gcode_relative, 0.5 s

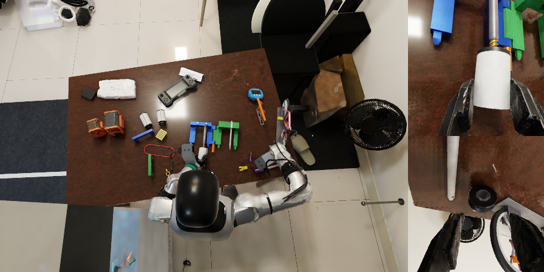R 251 -343 58, 16 -33 -93, 90 44 0, 50. L 241 13 42, 68 -38 -62, -13 -90 41, 40. Camera 1 -12 1078, 31 2 -95, 1 -100 -1

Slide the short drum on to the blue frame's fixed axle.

T1 G91 G1 X0.0 Y0.0 Z0.0 A0.0 B0.0 C0.0 S49.5
T2 G91 G1 X3.1 Y-1.1 Z0.2 A0.1 B0.0 C0.1 S0.0
